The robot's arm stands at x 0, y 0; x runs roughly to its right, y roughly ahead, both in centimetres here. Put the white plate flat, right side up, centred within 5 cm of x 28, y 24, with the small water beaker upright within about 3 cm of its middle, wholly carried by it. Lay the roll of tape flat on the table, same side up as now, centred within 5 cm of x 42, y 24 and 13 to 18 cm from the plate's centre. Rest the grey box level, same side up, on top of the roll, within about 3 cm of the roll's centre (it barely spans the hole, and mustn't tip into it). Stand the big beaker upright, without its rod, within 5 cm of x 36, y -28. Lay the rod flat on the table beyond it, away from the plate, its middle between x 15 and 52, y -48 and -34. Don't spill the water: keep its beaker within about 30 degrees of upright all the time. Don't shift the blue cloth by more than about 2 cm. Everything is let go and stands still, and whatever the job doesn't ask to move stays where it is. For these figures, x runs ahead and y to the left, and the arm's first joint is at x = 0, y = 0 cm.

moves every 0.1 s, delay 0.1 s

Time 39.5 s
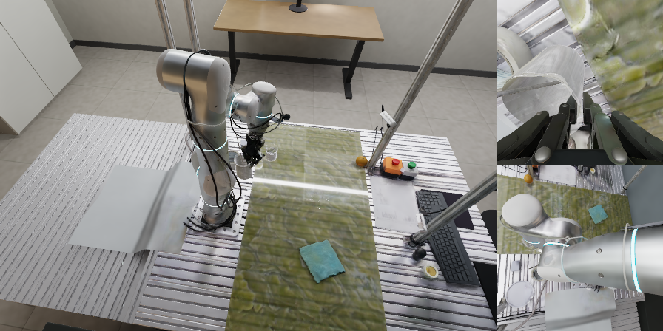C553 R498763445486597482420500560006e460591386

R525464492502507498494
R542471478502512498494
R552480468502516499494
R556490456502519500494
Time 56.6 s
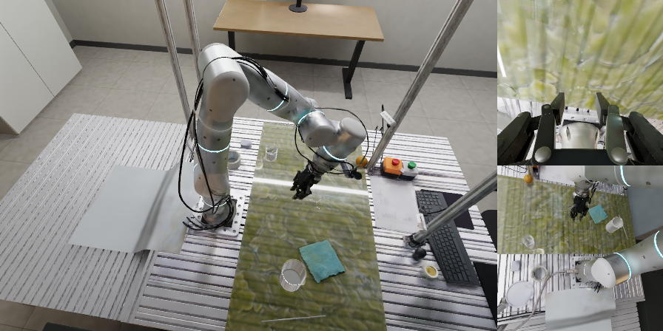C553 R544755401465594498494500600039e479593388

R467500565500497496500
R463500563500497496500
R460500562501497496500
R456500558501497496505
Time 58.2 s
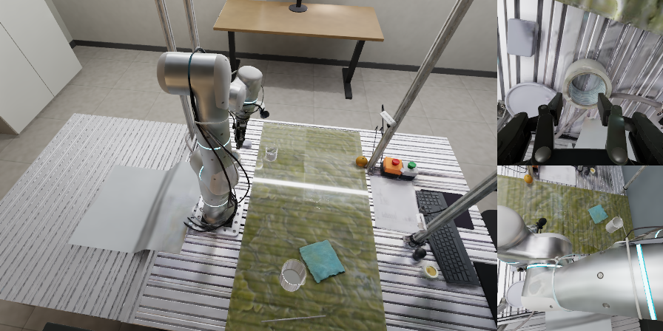C553 R482756475485599499491499600044e463591386

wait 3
R493508505
R485517510
R473528511499499500500
R468534511499499499500
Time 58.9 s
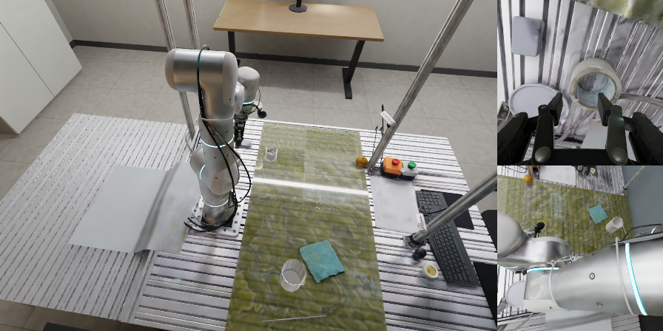C553 R479760479486599501492498600044e468592391

R475534503
R487531494497498501500
R498530492
R499530495
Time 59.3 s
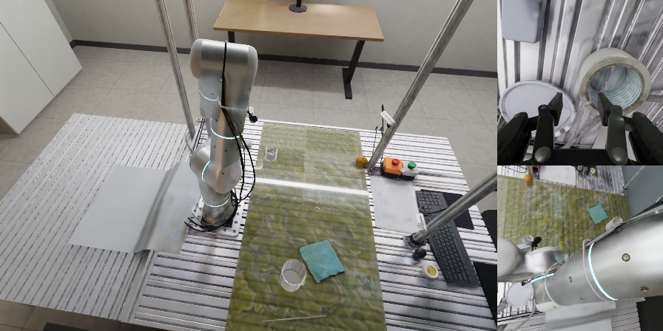C553 R472771483487599500491499600044e480594404

R500527492
R500522491
R501511494499500500460
R501504496499500500460
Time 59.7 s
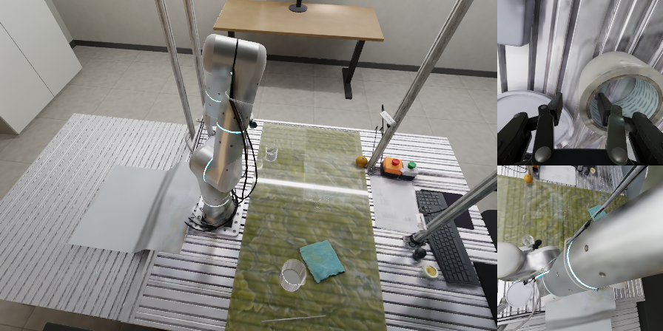C553 R471780482487599499491500600043e486597414

R501499498500500500460
R501498500500500500475
R501498500500500500485
R500498500500500500485
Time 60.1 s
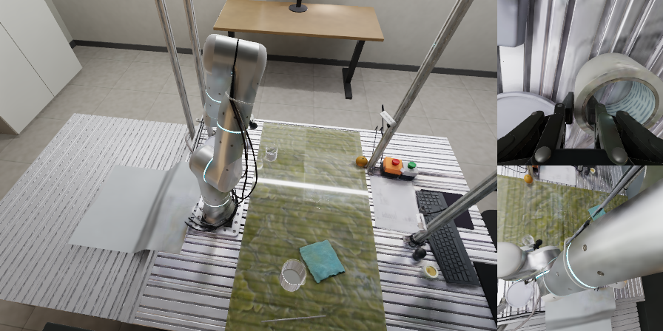C553 R471780481487599499491500600015e486597414

R501498501500501500485
hold
R501499502
hold
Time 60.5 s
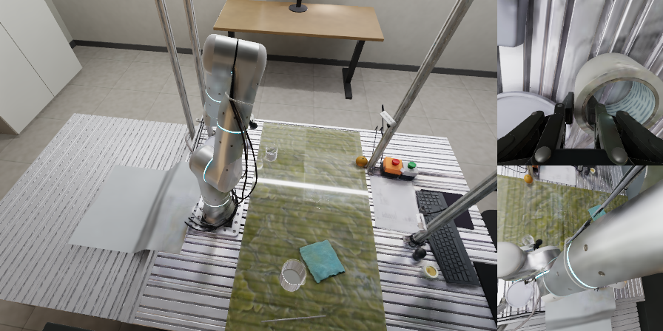C553 R471780481486599499491500600015e486597414

hold
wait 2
R501491499
R502482499
R515477500502501500490
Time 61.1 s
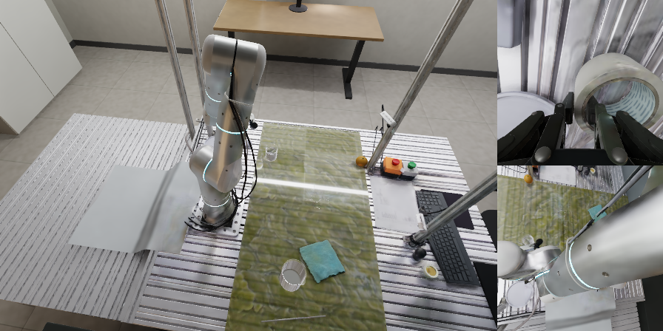C553 R472778480486599497492502600015e485596411

R527478498502503500490
R546483489501506499490
R557487486501507499490
R566492482501509499490
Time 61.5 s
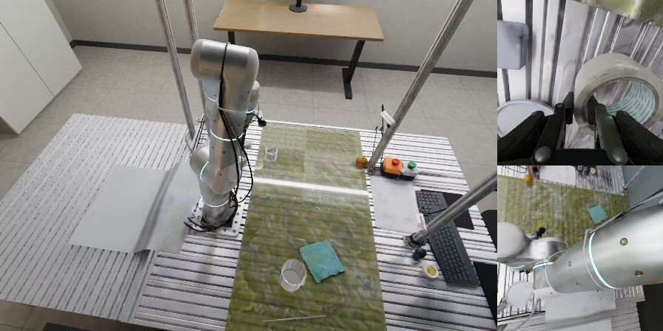C553 R484771476486599499495500600015e480593400

R569495480500510500490
R570497478500510500490
R570498480501510500490
R569500479500510500490
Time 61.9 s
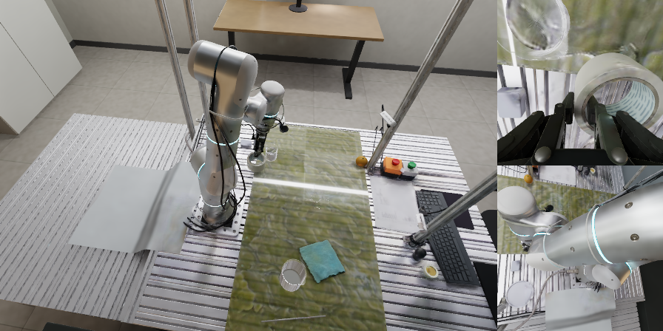C553 R510769468486599501505500600015e480593396

R569501478500509500490
R570500479500509500490
R570500478500510500490
R571500479500509499490
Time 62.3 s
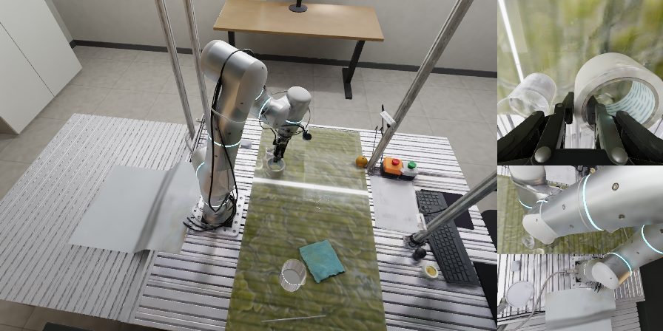C553 R535769459486599502516500599015e487595397

R572501478500509499490
R570503478500509500490
R571506478500509500490
R562509482501507499490
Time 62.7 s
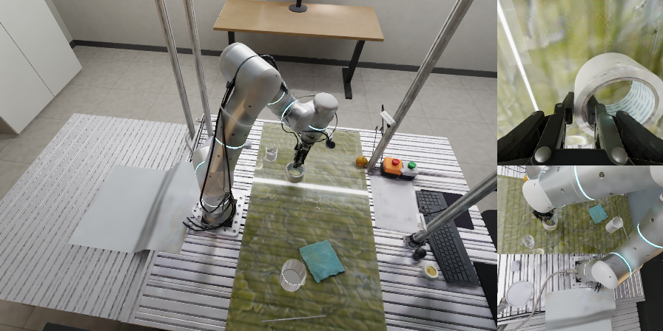C553 R560770450486599503527501596015e498599397

R553513485501506499490
R533516490500504500490
R519517494
R507515498
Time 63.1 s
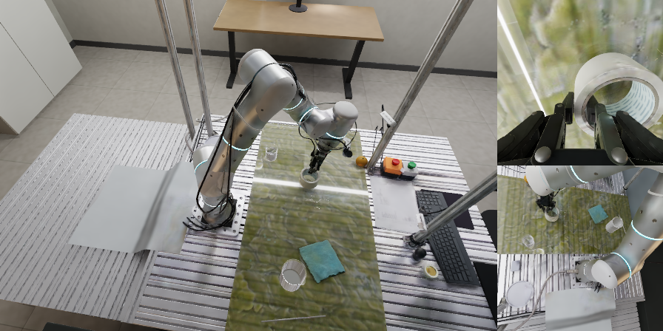C553 R577775444487599505534500594015e508604399

R502514499
R500509500500500500529
R499505499500500500529
R499503499500500500529
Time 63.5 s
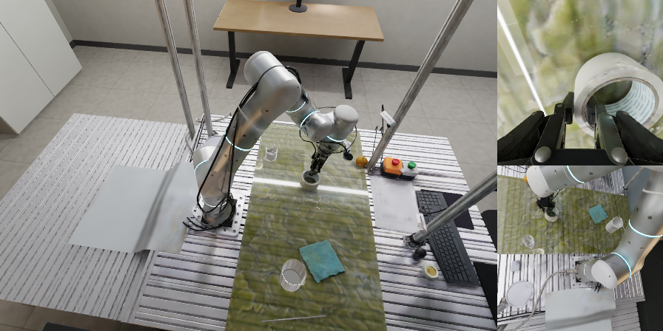C553 R579779444487599505534499594021e512606400

R499502499499500500518
R499502499
R499502499
R499502498
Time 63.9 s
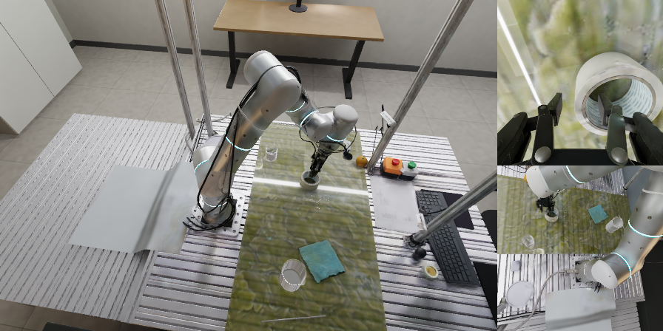C553 R579779444488599505534500594044e512606400

R499501498
hold
hold
hold
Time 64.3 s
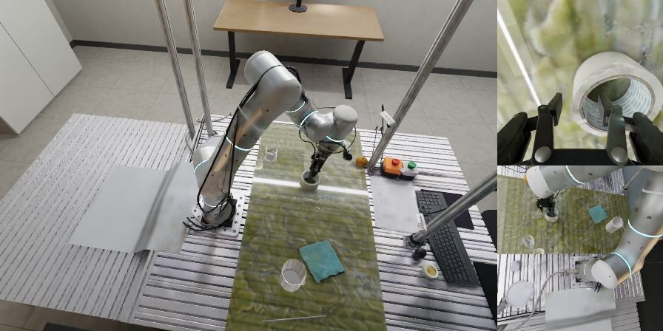C553 R578779444487599504534500594044e511606400

hold
R500489500
R500477501
R499468506
R497465510
R480471520501498498500
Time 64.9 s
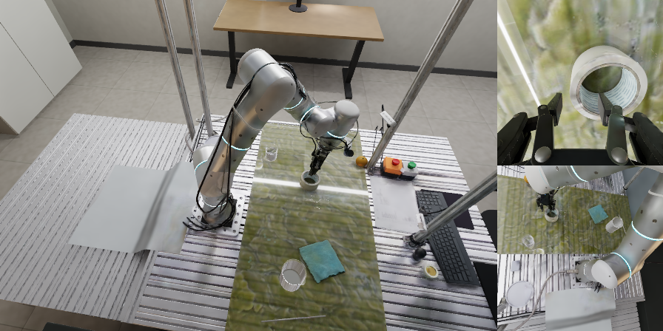C553 R577772444487599504534501594044e506603398

R465477529501498497500
R447486537500496498509
R440492537499496498509
R438497537499496498513
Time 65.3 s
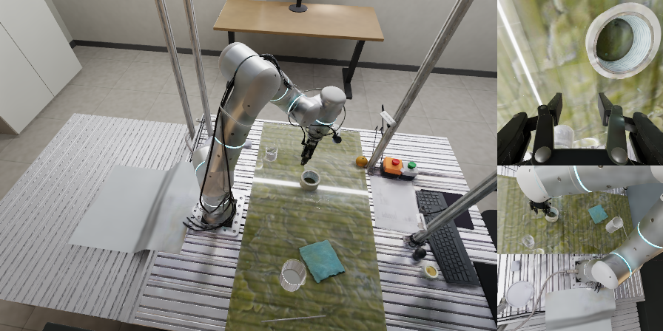C553 R564763455490599504534500594049e495597398

R438499537499495498505
R438501536499495498509
R439501537499495498505
R439501536499495498509
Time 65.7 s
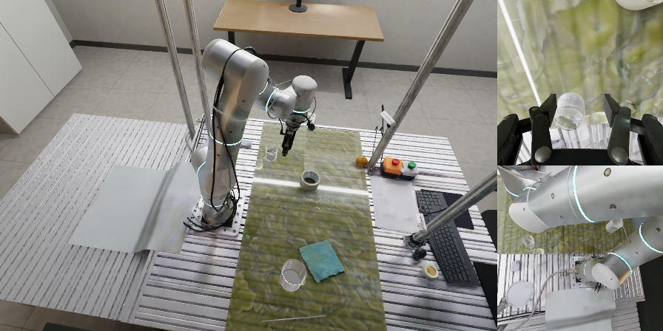C553 R542763470493600503531500595060e486595399

R440500537499495498505
R440501537499495498509
R440503538500495498505
R440508538500494498509
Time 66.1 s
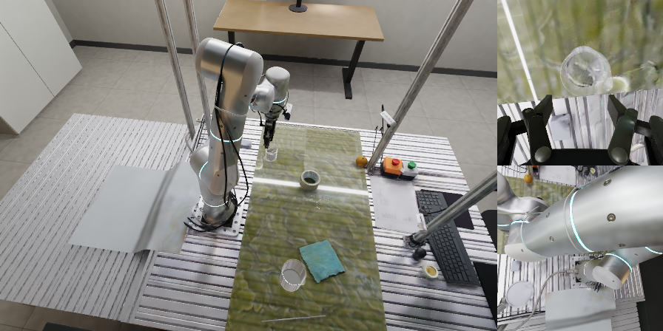C553 R520763485497600501528500596069e483594403

R440514535499495498505
R446525531499496499508
R452534527499495499500
R471538512498497500500
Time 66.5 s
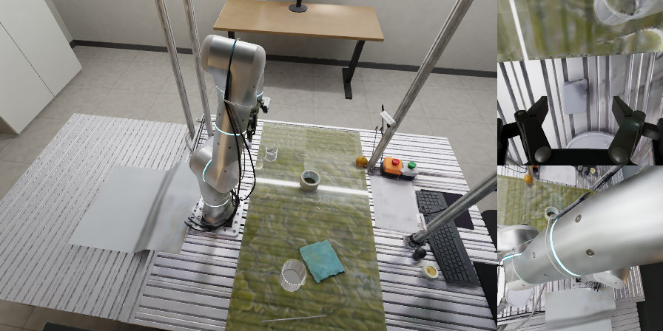C553 R499769501501600502524498597078e486596412

R485536501
R498522496
R499510495
hold
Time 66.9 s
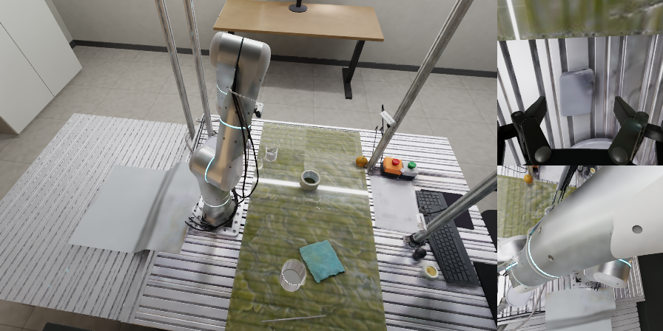C553 R494779502500600500522500598080e490601424

hold
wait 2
R499509501
R500518502500498500500
R500522498
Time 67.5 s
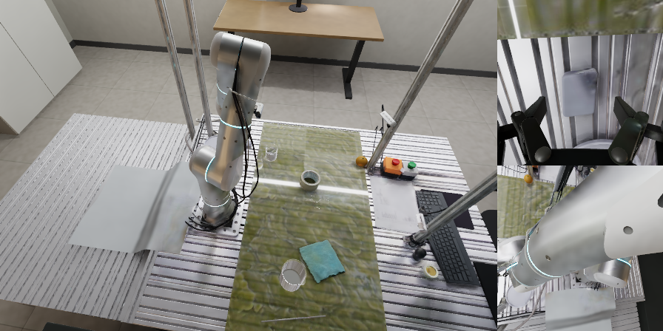C553 R493781504500600501521499598080e490602426

R501520495
R501511496500500500460
R501504497500500500460
R501499498500500500460
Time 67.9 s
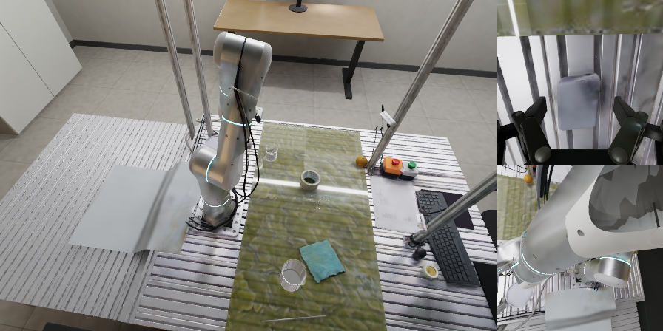C553 R493787503500600501520499598070e492604431

R500497500500500500460
R500497500500500500460
R500498501500500500460
R500499501500500500460
